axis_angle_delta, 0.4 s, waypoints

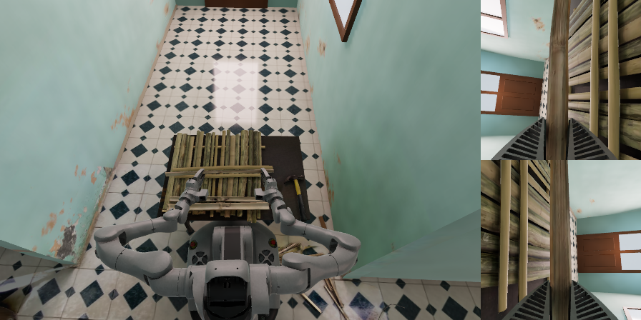R 636 -181 143, 93 20 -30, 31 -3 95, 21. L 637 172 140, 92 -27 -30, -33 -5 -94, 26. Camera -122 -40 1408, 55 -1 -83, -2 -100 0

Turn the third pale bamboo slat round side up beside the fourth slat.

right position: 0.2 0.0 -0.4; rotation: 0.00 -1.00 0.01 16.6; gripper: 0.7
left position: 0.4 0.0 -0.4; rotation: 0.03 -1.00 0.00 16.8; gripper: 0.8
